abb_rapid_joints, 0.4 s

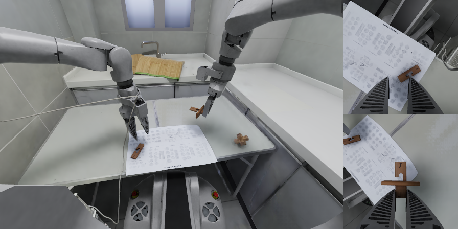R joints 33 -28 -124 -79 77 -61 42, 312 -143 166, 4 14 -99, 86 -52 -4, 27. L joints -19 54 114 -105 -9 -1 -71, 225 166 102, -2 -11 -99, -66 75 -7, 50. Base. Camera -237 25 554, 81 0 -59, 1 -100 1
T_ROB_R: MoveAbsJ [32.8,-28.5,-124.4,-79.4,77.1,-61.4,41.8], vmax, fine, tool0;
T_ROB_R: g_MoveTo 27.2;
T_ROB_L: MoveAbsJ [-19.0,54.1,114.3,-105.3,-8.9,-1.1,-71.2], vmax, fine, tool0;
T_ROB_L: g_MoveTo 49.7;
Set_base [0.0,0.0,0.0];

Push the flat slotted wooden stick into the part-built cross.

T_ROB_R: MoveAbsJ [34.2,-27.4,-127.1,-79.2,79.4,-59.7,41.4], vmax, fine, tool0;
T_ROB_R: g_MoveTo 0.0;
T_ROB_L: MoveAbsJ [-22.7,49.5,120.5,-98.9,-5.4,-19.8,-68.6], vmax, fine, tool0;
T_ROB_L: g_MoveTo 50.2;
Set_base [0.0,-0.2,0.0];
